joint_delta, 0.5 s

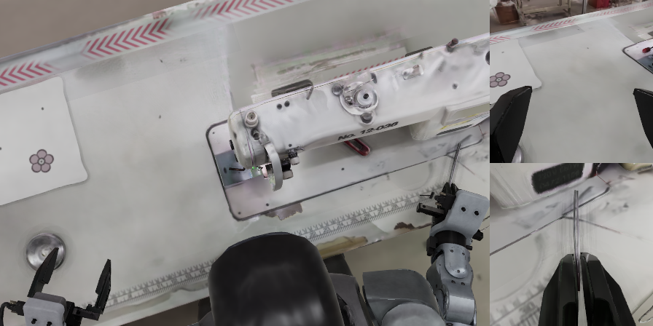R joints 45 -11 -24 -37 40 16 -4, 109 -347 22, 73 -47 -50, -55 -84 0, 4. L joints 17 19 72 -39 -28 40 -82, 155 264 132, 85 -46 -26, -48 -88 0, 75. Camera 111 23 901, 16 -4 -99, -27 -96 0

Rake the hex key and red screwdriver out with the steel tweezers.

R562510529462460443570496 L553520441517460424519499
